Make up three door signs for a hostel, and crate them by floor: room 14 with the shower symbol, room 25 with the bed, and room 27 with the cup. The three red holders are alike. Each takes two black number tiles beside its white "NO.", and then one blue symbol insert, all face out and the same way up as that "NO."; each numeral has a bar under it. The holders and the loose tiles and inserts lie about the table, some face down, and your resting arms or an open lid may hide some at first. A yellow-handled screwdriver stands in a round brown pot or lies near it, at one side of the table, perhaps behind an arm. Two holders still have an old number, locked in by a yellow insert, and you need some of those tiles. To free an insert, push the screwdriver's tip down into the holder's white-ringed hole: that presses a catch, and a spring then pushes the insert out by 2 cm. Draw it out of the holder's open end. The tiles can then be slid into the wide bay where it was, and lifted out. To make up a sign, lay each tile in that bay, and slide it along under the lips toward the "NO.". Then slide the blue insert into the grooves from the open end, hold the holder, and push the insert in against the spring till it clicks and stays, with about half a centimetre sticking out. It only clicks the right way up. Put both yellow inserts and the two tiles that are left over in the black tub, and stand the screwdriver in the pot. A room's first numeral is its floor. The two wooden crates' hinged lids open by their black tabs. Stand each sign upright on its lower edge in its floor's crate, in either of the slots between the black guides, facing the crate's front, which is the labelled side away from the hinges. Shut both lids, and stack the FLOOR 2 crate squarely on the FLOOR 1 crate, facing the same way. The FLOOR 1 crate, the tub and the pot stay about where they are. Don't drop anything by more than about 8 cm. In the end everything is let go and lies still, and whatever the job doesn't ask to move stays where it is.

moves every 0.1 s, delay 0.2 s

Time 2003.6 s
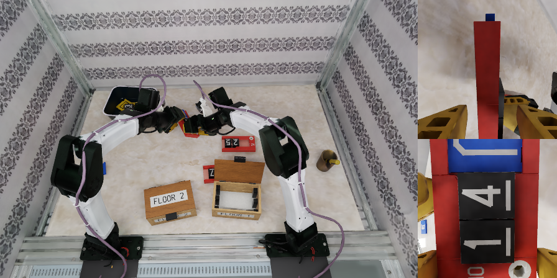C556 R477699388422562506559571538070 L467691396553570548568431526037

R500496499 L479482478
R499496499 L483491483498500502507
R499496499 L486495487499500502507
R500496499 L486494490500499502500
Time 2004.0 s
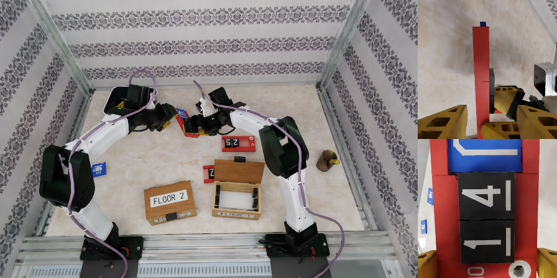C556 R477699388422562506559571538070 L462682393552568551567430525038

R500496499 L486493492
R499496499 L490497493
R499496499 L494503493
R500496499 L497506494
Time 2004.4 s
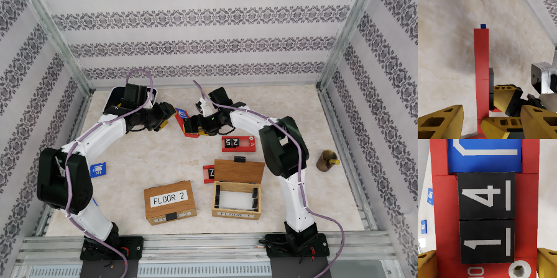C556 R477699388422562506559571538070 L460680392552568552567430525043

R500496499 L499507495
R500496499 L499509497499501502500
R500496499 L499510498
R500497500 L499509498
R500497500 L499509498
R500497500 L499509498
R500497500 L499509498
R500497500 L499509498
R500498500 L499509498
L499509498
L498507498
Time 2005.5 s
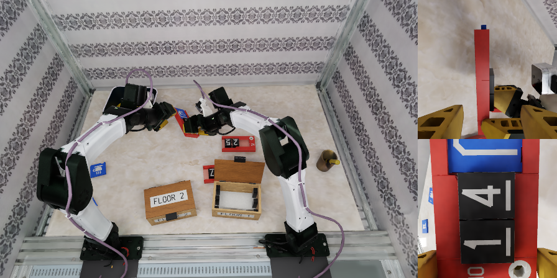C556 R477698388421561505558572538070 L460680392552568552567430525043

L498504499
hold
hold
hold
